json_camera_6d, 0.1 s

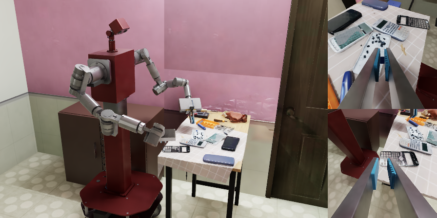R -4 173 1694, 7 31 95, 100 -2 -6, 16. L 187 82 2004, 11 88 -47, -98 3 -17, 7. Camera 842, 0 -94 -34
{"right": {"position": [-0.004, 0.173, 1.694], "rotation": [-0.003, -0.951, 0.309, 0.998, -0.024, -0.063], "gripper": 0.016}, "left": {"position": [0.187, 0.082, 2.004], "rotation": [0.137, -0.478, -0.868, -0.984, 0.032, -0.173], "gripper": 0.007}}

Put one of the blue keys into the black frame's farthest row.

{"right": {"position": [-0.002, 0.174, 1.692], "rotation": [0.003, -0.950, 0.313, 0.998, -0.018, -0.064], "gripper": 0.014}, "left": {"position": [0.179, 0.064, 1.987], "rotation": [0.128, -0.468, -0.874, -0.986, 0.036, -0.164], "gripper": 0.000}}
